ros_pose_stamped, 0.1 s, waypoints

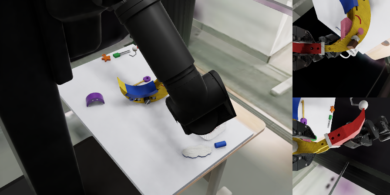R 346 -17 184, 46 87 -15, 85 -38 38, 34. L 309 44 249, -3 -94 -33, 63 -28 73, 25. Camera -320 -720 898, 45 58 -68, 79 -61 0
right_pose: {position: {x: 0.3461, y: -0.0171, z: 0.1839}, orientation: {x: -0.561, y: -0.510, z: -0.612, w: 0.223}}
right_gripper: {position: 0.0340}
left_pose: {position: {x: 0.3094, y: 0.0443, z: 0.2488}, orientation: {x: 0.773, y: 0.263, z: -0.201, w: 0.540}}
left_gripper: {position: 0.0250}

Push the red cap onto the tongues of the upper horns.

right_pose: {position: {x: 0.3452, y: -0.0166, z: 0.1843}, orientation: {x: -0.564, y: -0.510, z: -0.609, w: 0.225}}
right_gripper: {position: 0.0000}
left_pose: {position: {x: 0.3106, y: 0.0440, z: 0.2480}, orientation: {x: 0.771, y: 0.268, z: -0.197, w: 0.544}}
left_gripper: {position: 0.0000}
